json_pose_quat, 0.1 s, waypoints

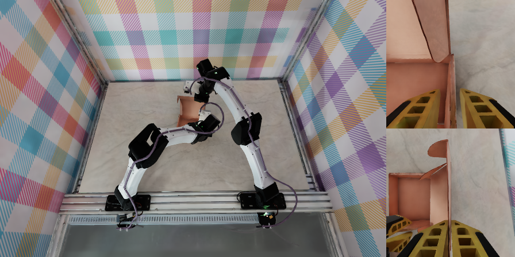R 479 -18 169, 24 37 -89, 97 -15 20, 1. L 384 -49 47, 68 -8 -73, -14 -99 -3, 24. Camera -162 0 963, 50 0 -86, -1 -100 -1
{"right": {"position": [0.479, -0.018, 0.169], "rotation": [0.059, -0.726, -0.648, -0.221], "gripper": 0.001}, "left": {"position": [0.384, -0.049, 0.047], "rotation": [0.014, 0.927, -0.072, 0.369], "gripper": 0.024}}

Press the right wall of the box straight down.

{"right": {"position": [0.479, -0.018, 0.170], "rotation": [0.057, -0.727, -0.647, -0.222], "gripper": 0.000}, "left": {"position": [0.388, -0.050, 0.037], "rotation": [0.022, 0.930, -0.082, 0.359], "gripper": 0.019}}
